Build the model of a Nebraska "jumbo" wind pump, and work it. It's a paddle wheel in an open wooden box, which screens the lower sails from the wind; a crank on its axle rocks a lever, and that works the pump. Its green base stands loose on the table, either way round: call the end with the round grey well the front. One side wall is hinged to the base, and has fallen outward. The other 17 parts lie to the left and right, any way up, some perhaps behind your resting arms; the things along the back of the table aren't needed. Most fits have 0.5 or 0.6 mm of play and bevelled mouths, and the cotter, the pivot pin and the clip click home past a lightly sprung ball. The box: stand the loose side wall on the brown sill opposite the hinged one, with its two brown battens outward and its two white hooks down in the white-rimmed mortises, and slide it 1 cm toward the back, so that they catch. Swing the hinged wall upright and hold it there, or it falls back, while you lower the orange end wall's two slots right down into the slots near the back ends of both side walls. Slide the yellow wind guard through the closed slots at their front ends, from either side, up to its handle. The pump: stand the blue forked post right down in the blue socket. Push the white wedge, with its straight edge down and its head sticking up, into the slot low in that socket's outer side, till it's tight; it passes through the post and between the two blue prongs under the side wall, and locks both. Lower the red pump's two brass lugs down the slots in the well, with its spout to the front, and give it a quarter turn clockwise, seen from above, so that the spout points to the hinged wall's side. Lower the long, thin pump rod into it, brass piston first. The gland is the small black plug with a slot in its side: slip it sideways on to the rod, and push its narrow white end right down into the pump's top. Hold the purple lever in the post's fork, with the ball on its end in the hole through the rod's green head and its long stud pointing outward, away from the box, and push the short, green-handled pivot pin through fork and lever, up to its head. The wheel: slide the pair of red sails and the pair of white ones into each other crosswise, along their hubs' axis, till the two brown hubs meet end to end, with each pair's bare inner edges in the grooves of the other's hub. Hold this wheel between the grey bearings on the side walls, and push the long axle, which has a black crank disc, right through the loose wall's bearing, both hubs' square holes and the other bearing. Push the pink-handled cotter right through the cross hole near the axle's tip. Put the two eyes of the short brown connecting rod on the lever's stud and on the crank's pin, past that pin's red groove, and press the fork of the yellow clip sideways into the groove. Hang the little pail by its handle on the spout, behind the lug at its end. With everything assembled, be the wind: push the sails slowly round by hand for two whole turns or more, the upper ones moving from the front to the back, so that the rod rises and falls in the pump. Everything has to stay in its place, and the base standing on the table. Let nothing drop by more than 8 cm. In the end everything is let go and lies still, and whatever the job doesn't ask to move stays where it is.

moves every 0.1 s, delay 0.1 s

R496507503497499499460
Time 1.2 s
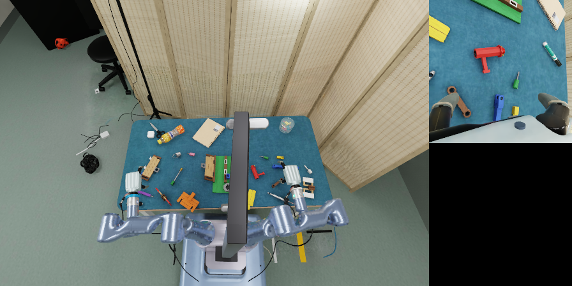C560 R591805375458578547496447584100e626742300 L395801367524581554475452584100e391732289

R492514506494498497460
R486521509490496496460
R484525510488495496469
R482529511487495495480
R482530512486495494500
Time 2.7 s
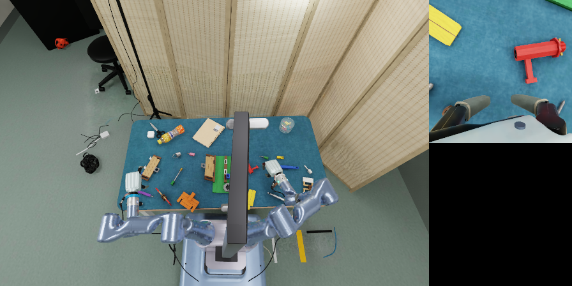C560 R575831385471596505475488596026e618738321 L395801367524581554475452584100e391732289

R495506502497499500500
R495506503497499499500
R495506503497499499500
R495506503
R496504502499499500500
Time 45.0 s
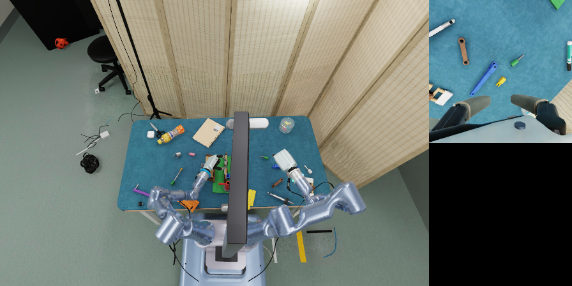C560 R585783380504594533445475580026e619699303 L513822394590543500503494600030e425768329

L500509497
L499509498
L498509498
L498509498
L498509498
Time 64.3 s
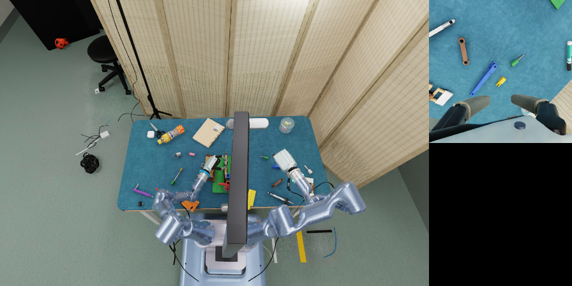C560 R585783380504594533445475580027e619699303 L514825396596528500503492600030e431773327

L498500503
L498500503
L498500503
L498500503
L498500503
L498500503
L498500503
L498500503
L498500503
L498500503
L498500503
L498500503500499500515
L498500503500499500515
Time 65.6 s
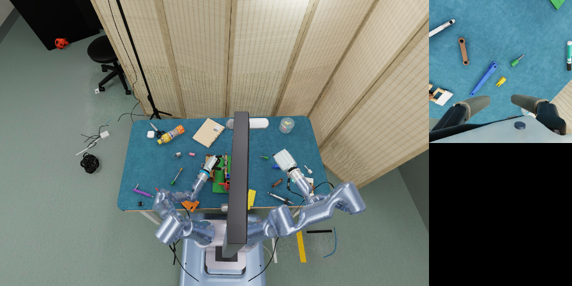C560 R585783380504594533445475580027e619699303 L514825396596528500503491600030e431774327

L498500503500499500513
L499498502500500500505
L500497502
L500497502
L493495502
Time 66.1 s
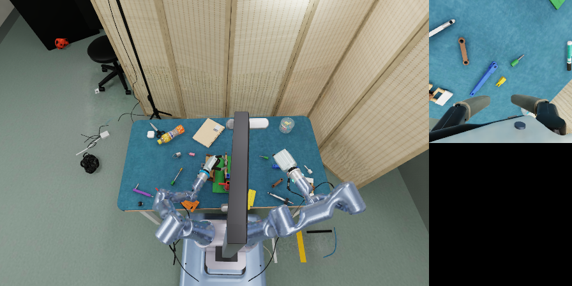C560 R585783380504594533445475580027e619699303 L513826396596529500503492600034e431773327

L487494502
L488496502
L490496502
L491495501
L490495502
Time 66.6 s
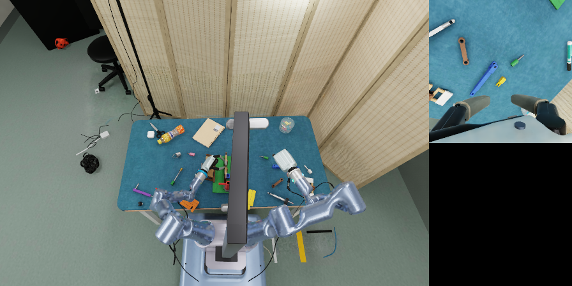C560 R585783380504594533445475580027e619699303 L510825396596529499503492600034e428772327

L490495502
L491495502
L491495502
L492495502
L495496502
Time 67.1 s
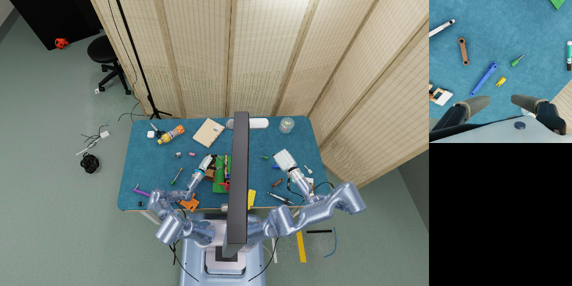C560 R585783380504594533445475580027e619699303 L505823397596529499503492600034e425770327

L497497501
L499498501
L499498501
L499497502
L499497502
L499498501
L499498501
L499497501
L499497502
L499497502
L498498502
L498498502
R488501503498498501509 L487492499503500505500
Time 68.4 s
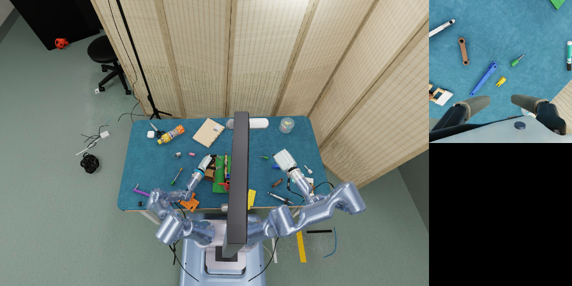C560 R585783380504594533445475580027e619699303 L505823397596529499503492600034e424769327

R477502507496497502509 L476485496506501511500
R467503509495496503506 L469482496506500512500
R464504510494496503500 L469483496506500512500
R466504508495496503500 L474485496505501510500
R466503508495496503500 L475485497505501510500
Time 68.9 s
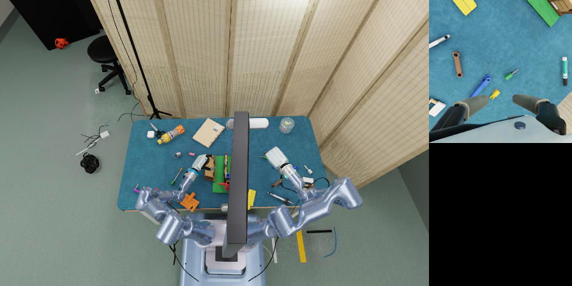C560 R573784384499597526442479579031e617699308 L495818393588547500508485598034e414760325

R465505507494496504500 L474485497505500511500
R462505507494496504500 L473484497505500511500
R462507506494496503500 L473484497505500511500
R461507505494496504500 L474484496506501512500
R462507505494496504500 L474484496506501511500
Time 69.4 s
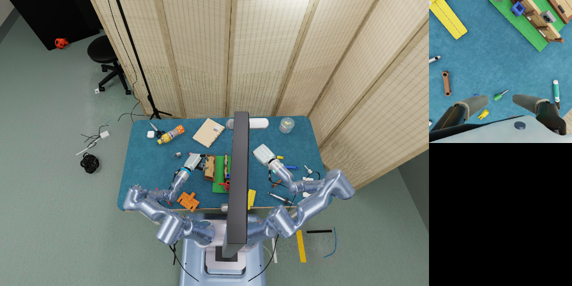C560 R554788387492599514438484577031e614702319 L482811390575566503515478596034e404746323

R463508504494496504500 L474484496505501511500
R462510502494495504500e491512521 L474484496506501512500
R463510501494495503500 L475484496506500511500
R464511499494496503500 L474485496505500511500
R463512498495496503500 L474485496505501511500
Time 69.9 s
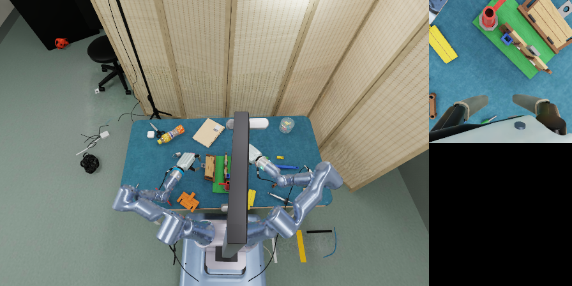C560 R536792388486599504433488574031e608707329 L471805387560580507523474594034e400733319

R464514496494496503500 L474485496506501512500
R465514495494497503500 L475485495506501512500
R466515494495497503500 L475484495506501511500
R467516493495496503500e486519517 L475484496506501512500
R468516492495496503500 L475484496506501512500
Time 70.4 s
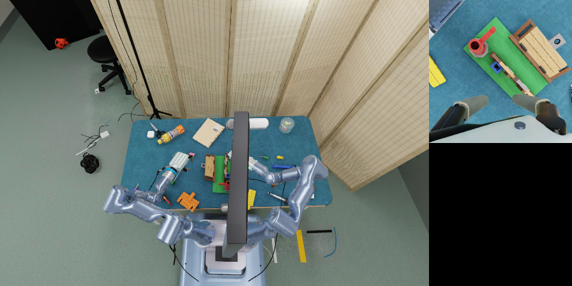C560 R521799385482598494430491571031e600713339 L460799384543589513530472591034e398721314

R467516490494497503500 L476484495506501512500
R466517489494496503500 L475485495506501512500
R468518489495496503500 L476484495505501511500
R469518487495497503500 L475484495506501512500
R469518487495497502500 L476484495506501512500
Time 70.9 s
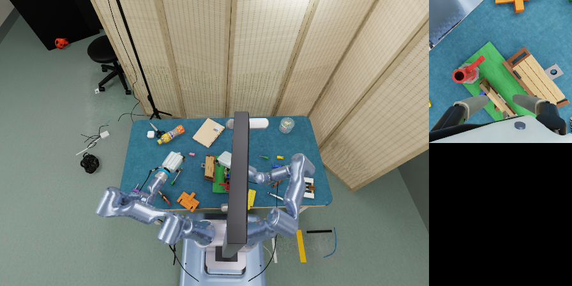C560 R504808380477596483426494567031e591723346 L447792380522595521540472587034e398708308

R470519487495497502500 L476485495506501511500
R471519486495497502500 L476484495506501512500
R471520484495497503500 L476485495506501512500
R471520484495497503500 L478486495505501511500
R470519484495496502500 L479487495505501510500
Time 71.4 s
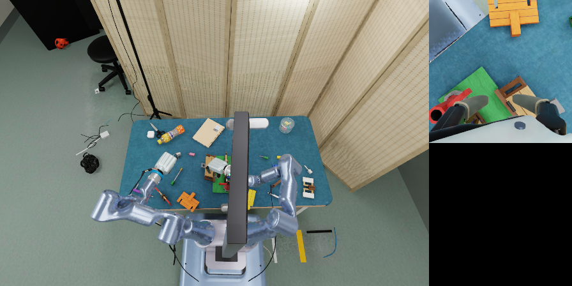C560 R490818373475593474423497564031e581733350 L435786377502596529548474584034e400700303

R470518484496496502500 L481487496505501509500
R471519484496497503500e483526500 L489491498503501505500
R471520483495497503500 L496496500
R472519483495497503500 L500498501
R474517484496497502500 L500498501
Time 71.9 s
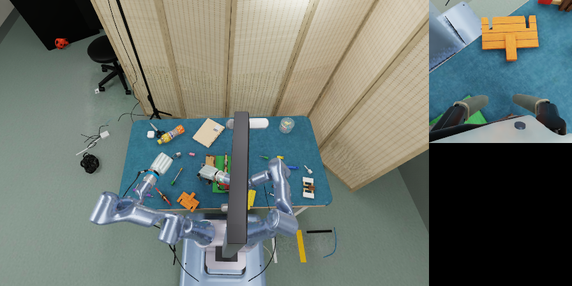C560 R477826366473590467420498560031e573744350 L430783376495595532551475583034e402696300

R478515486497497502500 L500498501
R482512488497498502500 L500498501
R486510491 L500498501
R490506494 L500498501
R491504495499499501500
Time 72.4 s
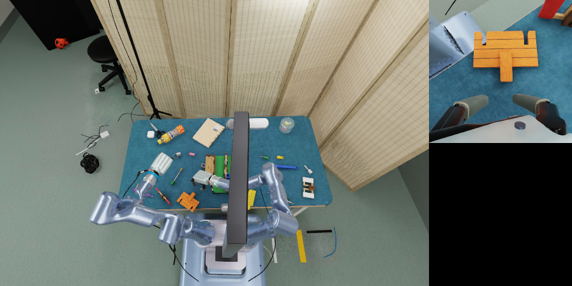C560 R469833360472588462418499558031e567752348 L430783376495595532551475582034e402696300

R492504496
R493505496498499501500
R494504496
R494504497
R494504496
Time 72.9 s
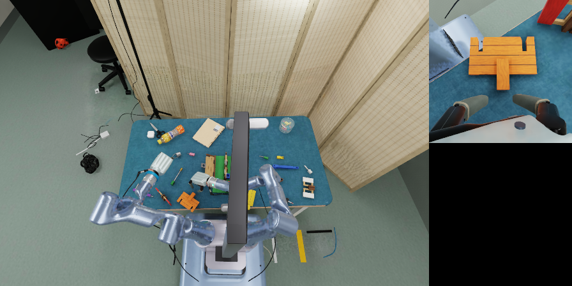C560 R465835358471587459418500557031e565755347 L430783376495595532551475582034e402696300

R494503496499499500500
R496501499
Re502504498
Re503504498
hold
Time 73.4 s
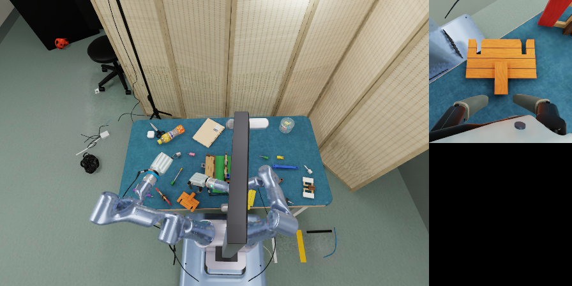C560 R464836357472587459417500556031e563756346 L430783376495594532551475582035e402696300

hold
hold
R500510499
R499518498
R499519497
R499515497
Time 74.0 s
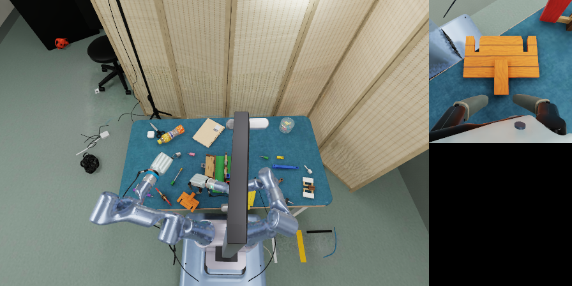C560 R463841357472587459417500556031e564761344 L430783376495594532551475582035e402696300

R499508499
R498506498
R497506497
R498507496
R498506496
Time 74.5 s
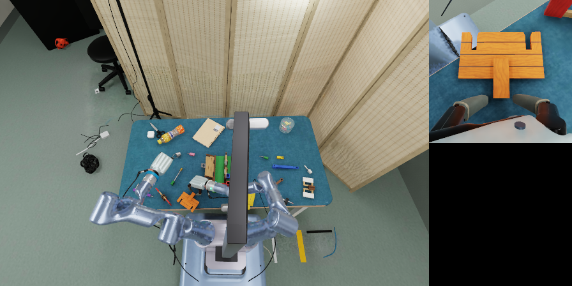C560 R463845356472587459417500556031e563765341 L430783376495594532551475582035e402696300

R498506497
R497506496
R498505497
R499502499500500501466
R500500500500500501466e496496503
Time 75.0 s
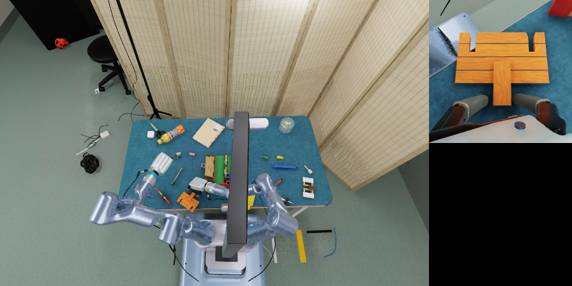C560 R462848355472586459417500556026e562767339 L430783376495594532551475582035e402696300

R500500500500500500483e495494504
R501500502502499499483
R500500502501500500483
hold
hold
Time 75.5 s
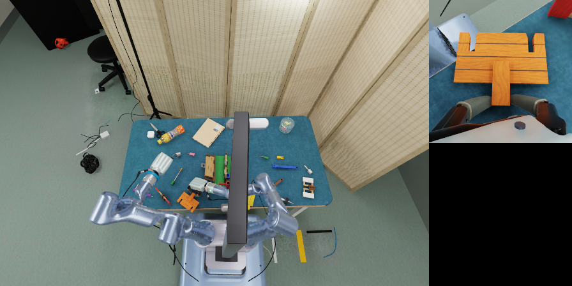C560 R462848354471586458417499556021e561767340 L430783376495594532551475582035e402696300

hold
hold
R501494500
R501488500
R500478501
R500473501
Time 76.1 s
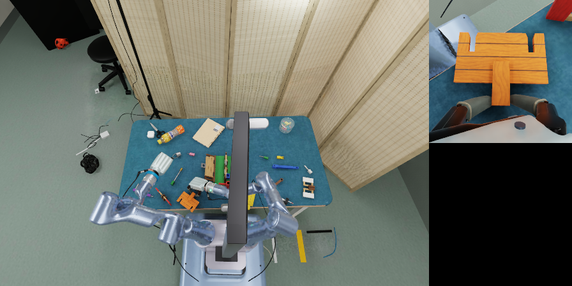C560 R462844354471586458417500556021e562764342 L430783376495594532551475582035e402696300

R500482501
R500494501
hold
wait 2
R504490507504499499490
R508480514507499498490
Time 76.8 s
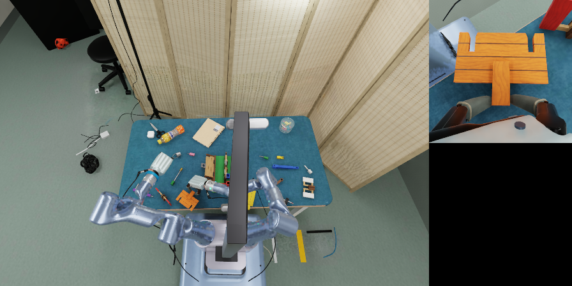C560 R462838355471587459417499556021e562758345 L430783376495594532551475582035e402696300

R511474521510499497490 L502505500497498498532
R513474523511498496490 L503509501494497495532
R512476522511498497490 L505511502494497494518
R513477523512498497490 L506513503493496494506
R515478524513498496490 L507516502491495492500
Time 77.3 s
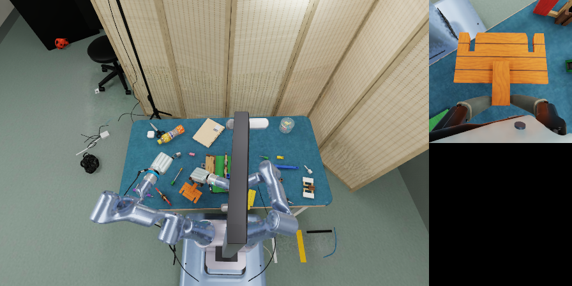C560 R467827365477594474415494553021e564746350 L431786377500597526545477586062e402696301

R514480524512498496490 L508515501492496493500
R514482525512498496490 L508516501491495492500
R516482526514497495490 L510518501489494491500
R513485521512497496490 L508515501492496493500
R513486522512497496490 L510515501492496492500
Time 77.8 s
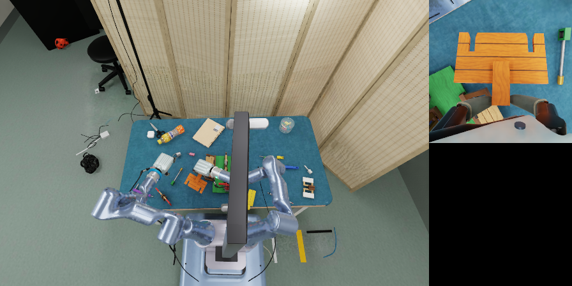C560 R474818377485599495412488547021e567737352 L434794377512599511534485593063e401699305

R516486524514497495490 L511518501489494491500
R513489520511498496490e511495499 L510514500492496493500
R513488520511497496490e512497499 L512514499492496492500
R516486523514496495490 L513518499489494490500
R513489519511498496490 L511514499492497493500
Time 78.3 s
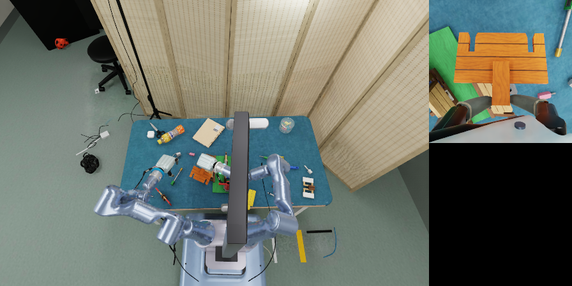C560 R481811388492598517409486539021e571733352 L439801377527596498523496597063e401703309

R513489518511498496490 L512514499492497493500
R516486522515496494490 L515518499489494491500
R513489518511498496490 L512514498492496494500
R513488517511498496490 L514513498492496493500
R515484520514496494490 L517517499489494490500
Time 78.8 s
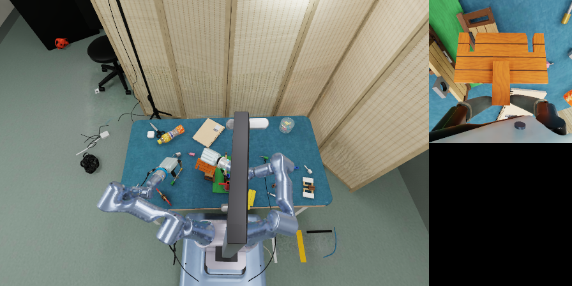C560 R487805398498592538406486530021e575729352 L444808377541590487514508599063e401708314

R519481524517495493490 L521521497487494488500
R520482524518495492490 L522521497487494488500
R519485521518495492490 L522522497486493488500
R518486519517495492490e514502496 L523521497486493488500
R518492517517494492490e514507496 L524520497487494489500
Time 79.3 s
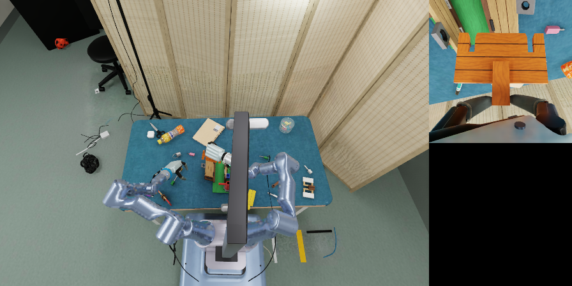C560 R495797408504578563402490518021e579727351 L453817377560576476506526596063e401715319

R517497516516494492490 L524520497487494489500
R515507513516494492490 L525520498487494488500
R513513509514494493490 L525520498487493488500
R511518505511496494490 L525519497487493488500
R508517504509497496490 L525519497486493488500
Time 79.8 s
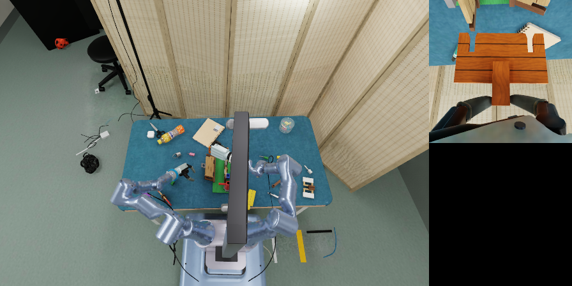C560 R503799416505557582400499507021e583732350 L464826377578555470501546589063e402727323

R503511501504498498490 L524517498487494489500
R501504499 L521515498489495490500
L517511498491496492500
L514509498492497494500
L512507499494497495500
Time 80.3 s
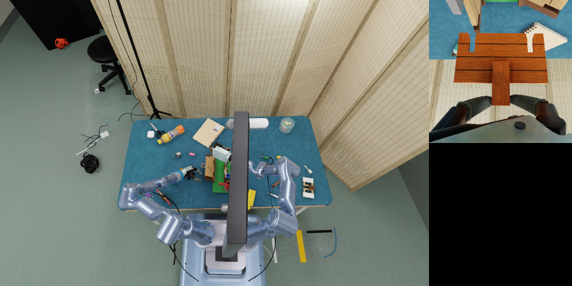C560 R505803416505552585400502505021e582736349 L474833377589534470502562578063e403740323

L511506500495497495500
L508504499496498496500
L507504499496498497500
L507504499496498497500
L506503498497500498500
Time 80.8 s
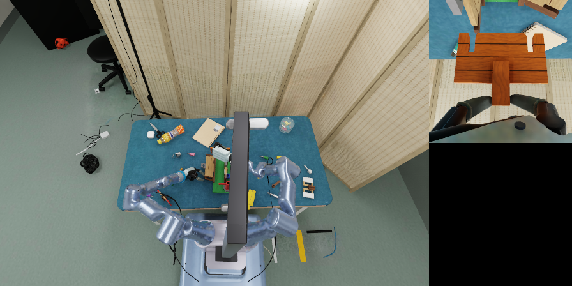C560 R504802416505552585400502505021e582736349 L477836378592527473502567574063e404745323

L506498498
L504495499
L504496499
L503498500
L502500499
